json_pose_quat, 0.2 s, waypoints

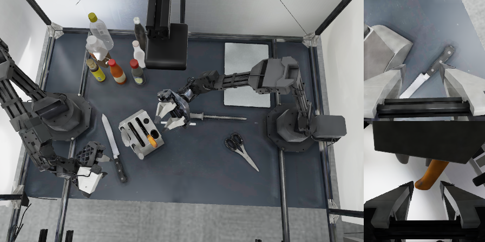R -68 53 231, -80 53 27, -56 -50 -66, 37. L -204 230 189, 4 -52 -85, -89 37 -27, 45. Camera -267 -27 1037, 26 1 -96, 5 -100 0
{"right": {"position": [-0.068, 0.053, 0.231], "rotation": [0.496, -0.602, -0.053, 0.624], "gripper": 0.037}, "left": {"position": [-0.204, 0.230, 0.189], "rotation": [0.125, 0.508, -0.817, 0.243], "gripper": 0.045}}

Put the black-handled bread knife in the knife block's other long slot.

{"right": {"position": [-0.064, 0.059, 0.254], "rotation": [0.519, -0.604, -0.152, 0.586], "gripper": 0.038}, "left": {"position": [-0.217, 0.223, 0.169], "rotation": [0.088, 0.463, -0.861, 0.190]}}
